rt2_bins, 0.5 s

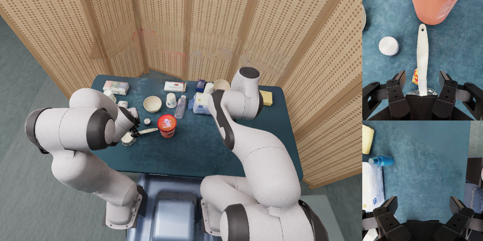R 339 -251 313, 2 0 -100, -100 3 -2, 85. L 366 229 77, 12 -31 -94, -93 -36 1, 56. Camera -160 -39 1131, 50 1 -86, 6 -100 2

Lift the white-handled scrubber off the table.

0 128 128 128 128 128 128 0 129 124 115 128 129 128 90
